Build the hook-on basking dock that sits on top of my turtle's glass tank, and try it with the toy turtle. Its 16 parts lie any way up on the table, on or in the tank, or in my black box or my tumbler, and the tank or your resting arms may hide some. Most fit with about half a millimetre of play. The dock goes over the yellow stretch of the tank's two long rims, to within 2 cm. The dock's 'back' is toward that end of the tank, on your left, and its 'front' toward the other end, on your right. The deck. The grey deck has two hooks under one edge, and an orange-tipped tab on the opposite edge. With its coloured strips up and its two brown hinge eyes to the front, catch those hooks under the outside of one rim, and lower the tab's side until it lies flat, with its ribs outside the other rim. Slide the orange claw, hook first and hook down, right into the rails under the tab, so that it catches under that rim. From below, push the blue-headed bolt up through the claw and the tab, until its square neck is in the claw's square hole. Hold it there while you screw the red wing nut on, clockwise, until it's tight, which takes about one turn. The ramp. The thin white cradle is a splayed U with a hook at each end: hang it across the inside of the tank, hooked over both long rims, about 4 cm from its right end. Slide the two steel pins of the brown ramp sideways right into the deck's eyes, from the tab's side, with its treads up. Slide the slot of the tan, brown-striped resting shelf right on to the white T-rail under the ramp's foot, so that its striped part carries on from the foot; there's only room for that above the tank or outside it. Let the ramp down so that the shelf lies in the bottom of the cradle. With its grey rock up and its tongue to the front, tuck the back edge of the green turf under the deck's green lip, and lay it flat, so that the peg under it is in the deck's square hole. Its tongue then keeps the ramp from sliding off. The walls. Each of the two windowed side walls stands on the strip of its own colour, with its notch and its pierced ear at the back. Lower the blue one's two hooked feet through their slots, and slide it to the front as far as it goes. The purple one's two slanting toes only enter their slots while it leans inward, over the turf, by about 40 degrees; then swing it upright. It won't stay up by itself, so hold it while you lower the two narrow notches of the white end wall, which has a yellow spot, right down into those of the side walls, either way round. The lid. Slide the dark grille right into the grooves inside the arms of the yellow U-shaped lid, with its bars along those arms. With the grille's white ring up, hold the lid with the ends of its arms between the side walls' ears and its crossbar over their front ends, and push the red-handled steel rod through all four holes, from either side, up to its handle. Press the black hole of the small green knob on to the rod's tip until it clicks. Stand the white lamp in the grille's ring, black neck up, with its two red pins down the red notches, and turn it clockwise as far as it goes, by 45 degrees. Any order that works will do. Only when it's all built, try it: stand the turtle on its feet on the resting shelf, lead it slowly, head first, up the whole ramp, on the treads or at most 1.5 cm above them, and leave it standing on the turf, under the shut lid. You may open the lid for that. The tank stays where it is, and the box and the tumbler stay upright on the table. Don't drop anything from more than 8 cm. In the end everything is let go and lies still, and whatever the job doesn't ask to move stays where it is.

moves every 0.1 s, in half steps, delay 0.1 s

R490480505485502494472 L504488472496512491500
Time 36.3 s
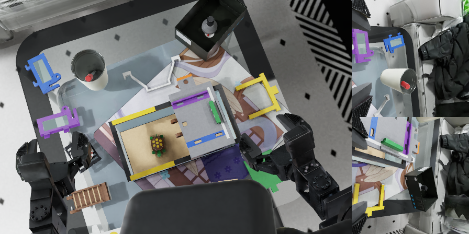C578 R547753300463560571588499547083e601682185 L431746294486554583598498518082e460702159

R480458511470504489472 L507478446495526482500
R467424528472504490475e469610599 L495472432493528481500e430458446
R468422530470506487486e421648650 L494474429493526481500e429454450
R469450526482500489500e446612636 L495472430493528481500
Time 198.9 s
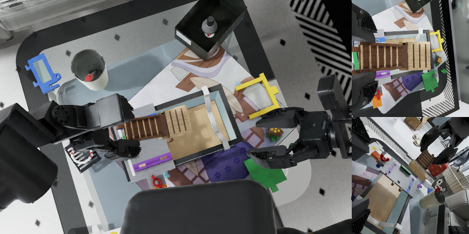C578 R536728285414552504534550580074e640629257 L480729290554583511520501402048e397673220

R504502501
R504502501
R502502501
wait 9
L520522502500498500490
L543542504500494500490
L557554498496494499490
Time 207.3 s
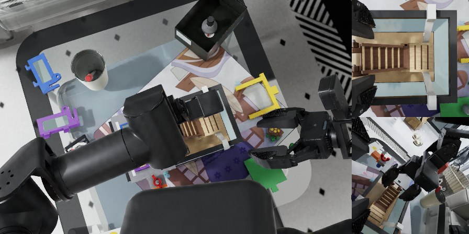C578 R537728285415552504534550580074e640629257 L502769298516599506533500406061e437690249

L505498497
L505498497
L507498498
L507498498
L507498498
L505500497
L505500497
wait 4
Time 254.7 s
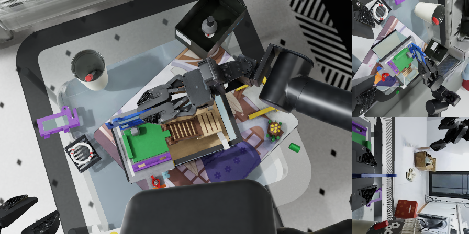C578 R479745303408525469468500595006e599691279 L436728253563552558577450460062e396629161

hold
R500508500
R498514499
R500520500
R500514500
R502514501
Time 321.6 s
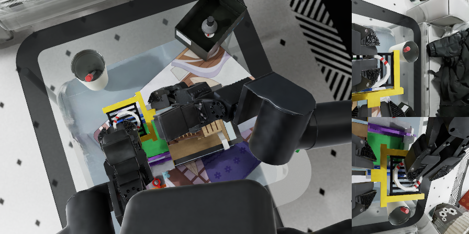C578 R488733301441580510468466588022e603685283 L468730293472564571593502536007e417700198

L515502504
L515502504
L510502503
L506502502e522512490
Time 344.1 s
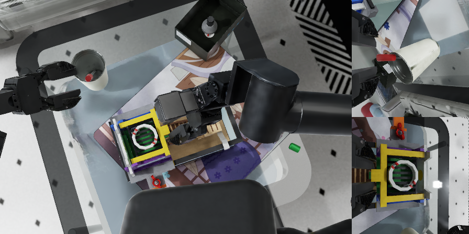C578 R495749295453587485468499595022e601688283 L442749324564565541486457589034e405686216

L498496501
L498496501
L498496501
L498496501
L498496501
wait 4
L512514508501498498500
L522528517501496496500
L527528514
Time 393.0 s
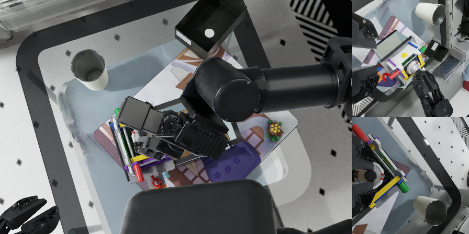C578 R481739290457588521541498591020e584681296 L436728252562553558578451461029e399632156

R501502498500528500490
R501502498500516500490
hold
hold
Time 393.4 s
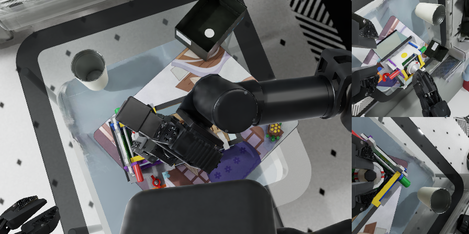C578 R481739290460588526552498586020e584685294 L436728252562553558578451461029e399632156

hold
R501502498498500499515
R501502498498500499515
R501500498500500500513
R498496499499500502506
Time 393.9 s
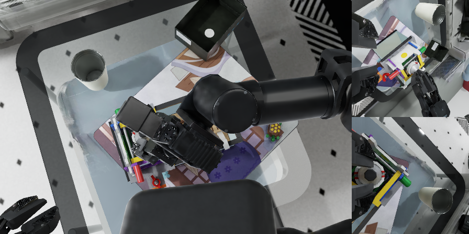C578 R481740290460588526552498586033e584685294 L436728252562553558578451461029e399632156

R496496499
R496494501
R496494501
R496494501
R496494501
R496494501
R496494501
R496494501
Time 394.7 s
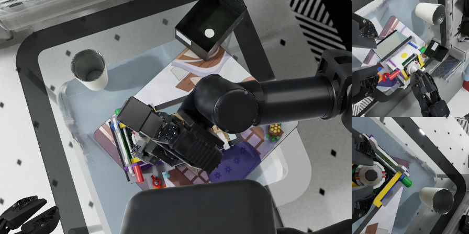C578 R481740290460588526552499586034e584685294 L436728252562553558578451461029e399632156

R498496501
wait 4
R502486499
R507474496
R517456492
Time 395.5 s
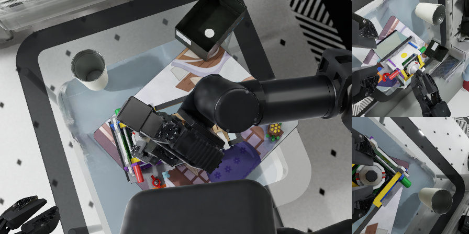C578 R482737289460588525552499586034e585683294 L436728252562553558578451461029e399632156

R523446486
R542464500503486497512
R561488514502472492512e550432527
R548498520502480492510e539442522
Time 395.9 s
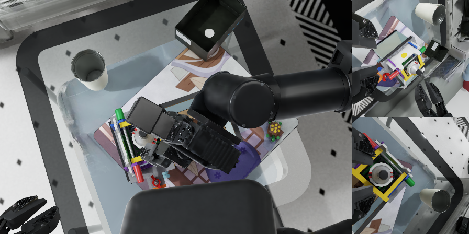C578 R490730288459589521543498590042e590678296 L436728252562553558578451461029e399632156

R547498518502480492500
R562502510498470491500
R549498518502480492500
R544496519502480492500
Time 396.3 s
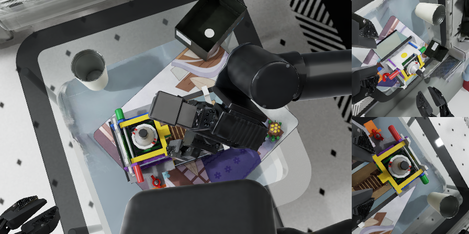C578 R501730292462591515528496596046e599668298 L436728252562553558578451461029e399632156

R558500515500470492500
R548498520502480494500
R546496515499480496500
R561498514500470494500
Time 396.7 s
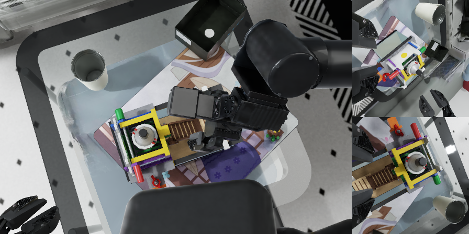C578 R510730294463593507509496600046e605663297 L436728252562553558578451461029e399632156

R550498515502480494500e538462490
R546498507499478496500e546448486
R561500514499470496500
R552498507499476496500
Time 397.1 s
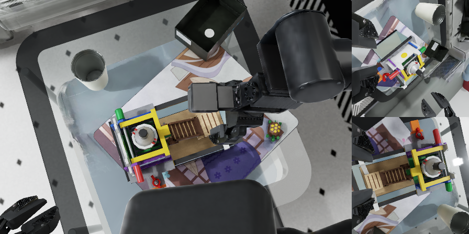C578 R521730298466594501492496600046e614656293 L436728252562553558578451461029e399632156

R556500502497472495500e552452465
R564502508497468495500
R551504503497480495500
R546514499495478496500
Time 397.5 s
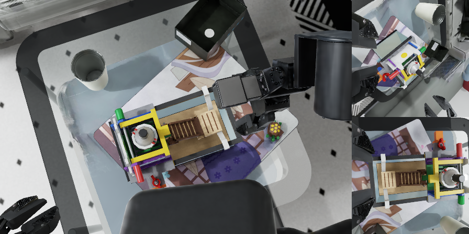C578 R532730300469595494474497596046e625647285 L436728252562553558578451461029e399632156

R556518508496466499500
R568534511495466496500
R559544511493466496500
R552558509492466498500
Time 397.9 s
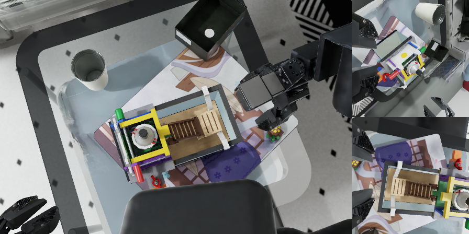C578 R542735302473595484448500585046e630645278 L436728252562553558578451461029e399632156

R547566510494468500500
R532546505494482498500
R527546506494482498500
R529558506495472503500
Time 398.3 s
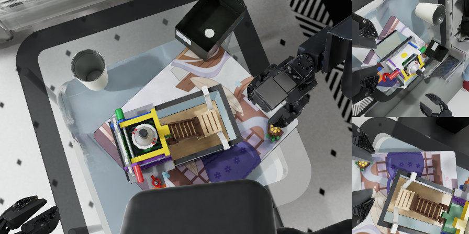C578 R548745303476594476432502573046e630647278 L436728252562553558578451461029e399632156

R530548505496482501500
R529548506494480500500
R529558506493470502500
R529550506496482501500
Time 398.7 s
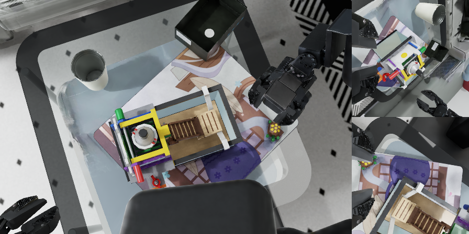C578 R554755304479592468419502558046e626651282 L436728252562553558578451461029e399632156

R531550507495482503500
R531560509493472504500
R529548508494482500500e475540514
R529544508496484501500e474540509
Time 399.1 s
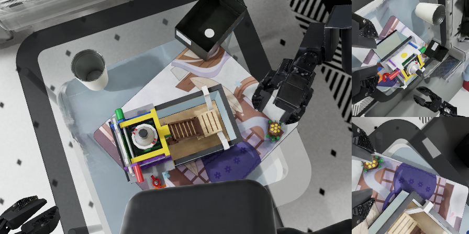C578 R559765305483591461411503545046e620658287 L436728252562553558578451461029e399632156

R525548507494480505500
R525548507494480505500
R519528506498490501500
R517522505498494501500
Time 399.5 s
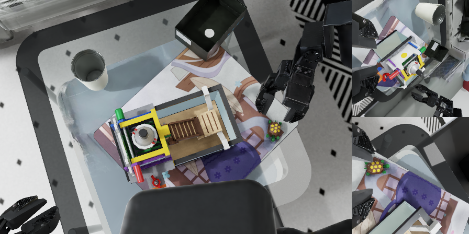C578 R563772306486589456405501532046e614664290 L436728252562553558578451461029e399632156

R513524504497490503500
R516526503498490501500
R514522502498492499500
R512518501498494499500
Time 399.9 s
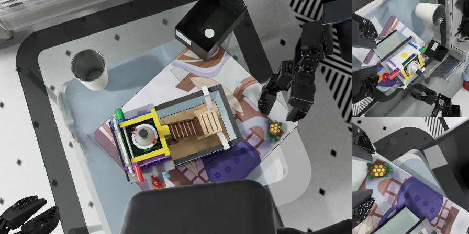C578 R565776307488588454403499525046e610668292 L436728252562553558578451461029e399632156

R508516502498496501500
R510516501498496501500
R512518501498494499500
R510514501
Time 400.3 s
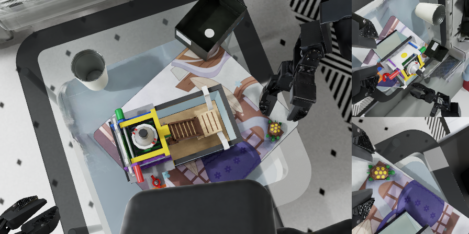C578 R566779307489587452402499520046e606670293 L436728252562553558578451461029e399632156

R504508501
R504504499
hold
hold
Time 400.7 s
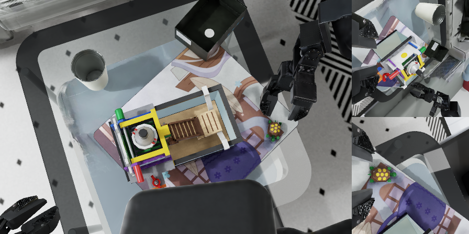C578 R566780307489587452402499520046e605671293 L436728252562553558578451461029e399632156

hold
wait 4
R499518489
R498538479
R496536478
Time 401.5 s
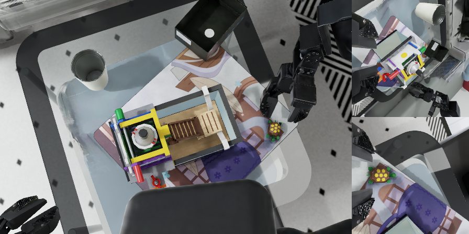C578 R566783305489587452402499520046e604672293 L436728252562553558578451461029e399632156

R498524485
R498520491
R498520491
R498512493
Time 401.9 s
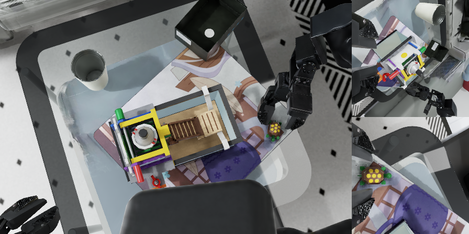C578 R566788303489587452402499520046e603675292 L436728252562553558578451461029e399632156

R501504498
R499500502500498500460
R499500502499498502460
R498500501500500500463
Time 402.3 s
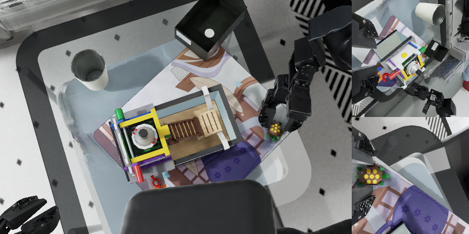C578 R566789302489587451402499519025e602675292 L436728252562553558578451461029e399632156

R501500504500502500476
R499500502500500500476
R499500502500500500476
R499482502
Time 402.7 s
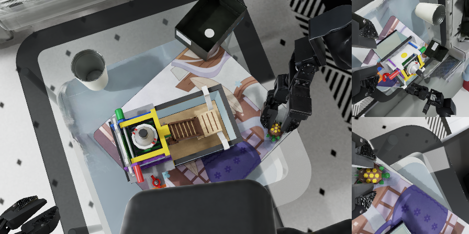C578 R566789302489587451402499520026e602675292 L436728252562553558578451461029e399632156

R499464502
R496456505
R493454504
R493472502
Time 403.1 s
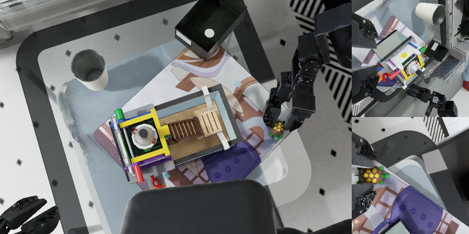C578 R567781302490586451402499520026e606672292 L436728252562553558578451461029e399632156

R495490503
R495496503
R495498503
R495498503
R495498503
R497498503
R497498503
R498498501
R498498501
R498498501
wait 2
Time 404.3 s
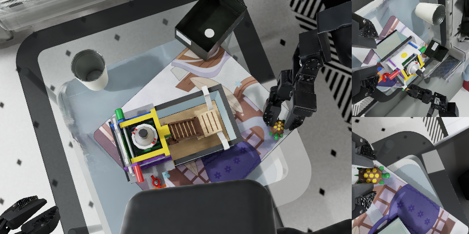C578 R566780302489587451402499520026e611668290 L436728252562553558578451461029e399632156

R484466504502518499490
R470434504505534497490
R463418499507536498490
R454418493504534499490
R454422495504534499490
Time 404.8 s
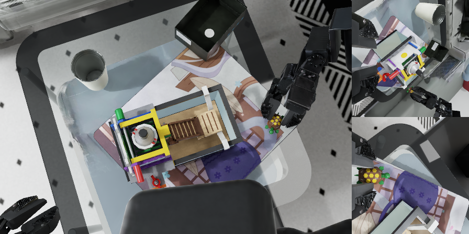C578 R560766303479589459411501546026e621660285 L436728252562553558578451461029e399632156

R453426497504536499490
R445438496504536501490
R438448497504536501490
R430464496502534501490
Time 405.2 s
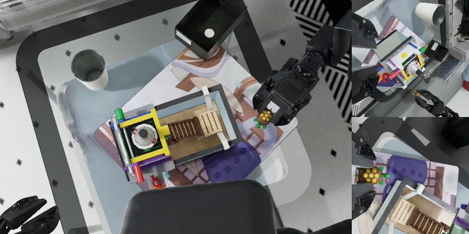C578 R550753303470590468428500569026e627653280 L436728252562553558578451461029e399632156

R425476499501534502490
R449488497499520502490
R451494498499518502490
R437498502499528502490
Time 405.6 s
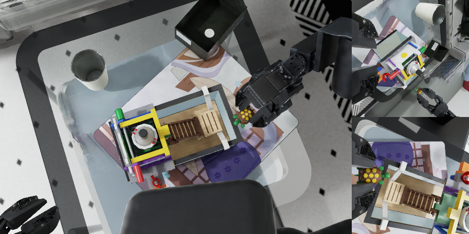C578 R538751304464590475444500583026e627653281 L436728252562553558578451461029e399632156

R443498496499522504490e485526508
R445502496499522504490e483532510
R437508500499528502490
R443504496499522502490
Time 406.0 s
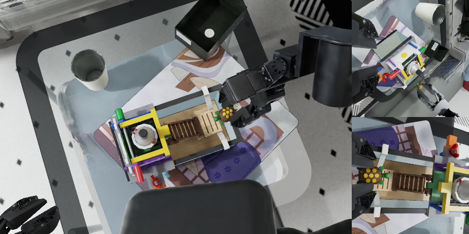C578 R526751304458589483461499592026e623658284 L436728252562553558578451461029e399632156

R468518497499512502490
R485532500500506500490
R492538498
R498524499
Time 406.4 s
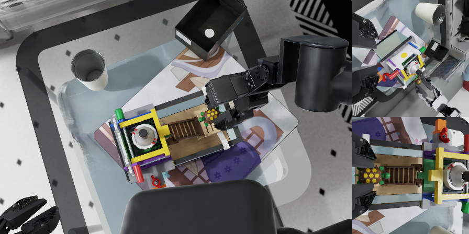C578 R521755304456589485467499594026e619662286 L436728252562553558578451461029e399632156

R502520501
R501520502
R500522500
R500518500
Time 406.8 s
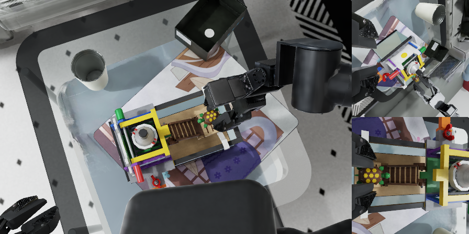C578 R521759304456589485467499594026e618664286 L436728252562553558578451461029e399632156

R500518500
R502518501
R500518500
R502512501
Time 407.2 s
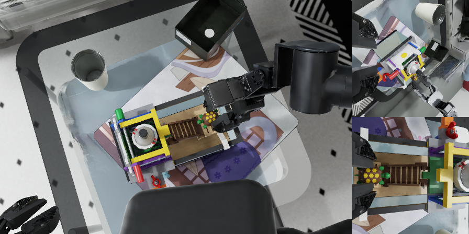C578 R521762304456589485467499594026e618665286 L436728252562553558578451461029e399632156

R501506498
R502504501
R502504501
R502504501
R502504501
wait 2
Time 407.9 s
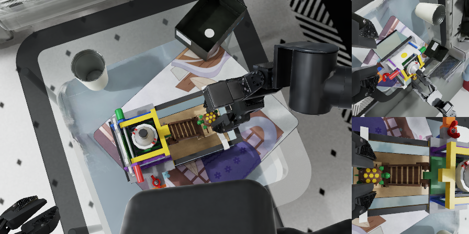C578 R521763304456589485467499594026e617666286 L436728252562553558578451461029e399632156

hold
hold
R500482506 L530500503500504506471
R502464513 L560500503501508511471
R501452517 L576496503501510511480
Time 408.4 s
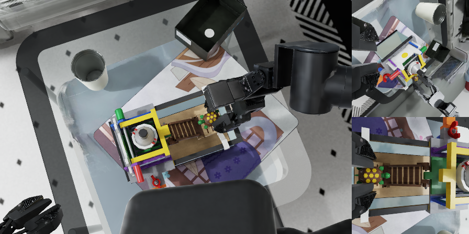C578 R521760305457589485467500594026e618665286 L441728253561555557579455459003e399632156

R499464512 L552500501500506508500
R503476520 L556498502500506508500
R508480531 L566500503501508511500
R510480543 L580496505501512511500
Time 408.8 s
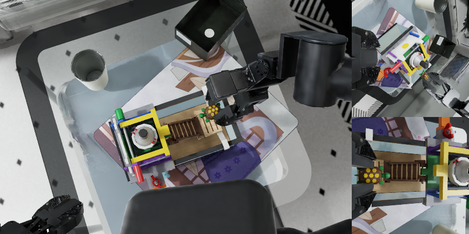C578 R522755309457589485466500594026e619662286 L453728254559560554581461455000e398633157

R506486531 L554498501500508508500
R502492515 L555500506502508507500e489520518
R501496504 L562506510501508511500
R499496504 L580504511501510511500
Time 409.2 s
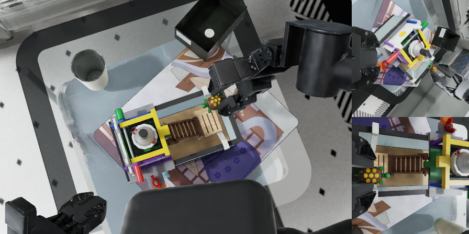C578 R523753312456589485467500594026e619661287 L465730255557564551581468451000e395636162

R499496504 L556500508500508506500
R499496504 L554506509498510506500
R499498502 L556518523499510510500
L573514528502512509500
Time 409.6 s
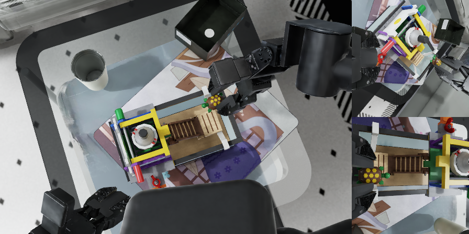C578 R523753312456589485467499594026e619661287 L476732258555569548580473447000e390643175

L549510517502510507500
L546514520500510506500
L549522531499508510500
L563520533501512511500
